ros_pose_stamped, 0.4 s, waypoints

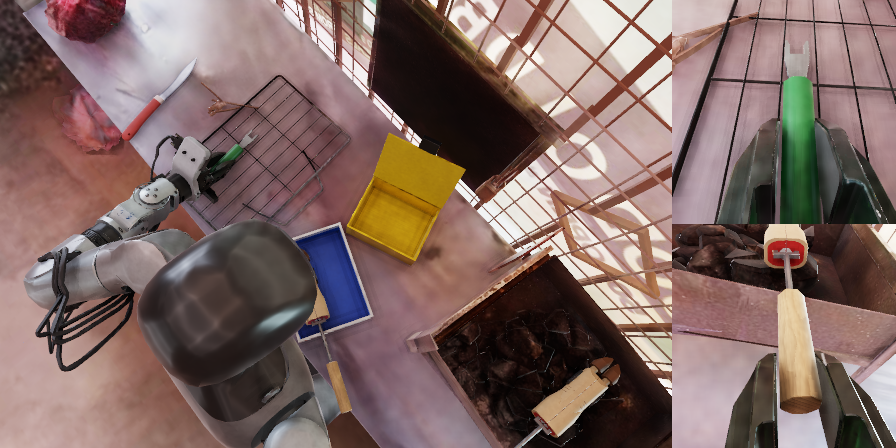R 117 -323 164, 94 -11 -32, -5 -98 21, 18. L 146 321 13, 86 14 -49, 16 -99 1, 18. Camera 89 -77 867, 16 20 -97, 78 -63 0
right_pose: {position: {x: 0.1170, y: -0.3226, z: 0.1636}, orientation: {x: 0.811, y: 0.043, z: 0.575, w: 0.101}}
right_gripper: {position: 0.0178}
left_pose: {position: {x: 0.1462, y: 0.3213, z: 0.0127}, orientation: {x: -0.859, y: -0.073, z: -0.506, w: 0.036}}
left_gripper: {position: 0.0177}

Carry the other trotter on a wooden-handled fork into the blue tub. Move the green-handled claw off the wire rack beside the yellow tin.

right_pose: {position: {x: 0.1177, y: -0.3219, z: 0.1755}, orientation: {x: 0.807, y: 0.041, z: 0.581, w: 0.098}}
right_gripper: {position: 0.0000}
left_pose: {position: {x: 0.1464, y: 0.3210, z: 0.0238}, orientation: {x: -0.859, y: -0.073, z: -0.506, w: 0.034}}
left_gripper: {position: 0.0000}
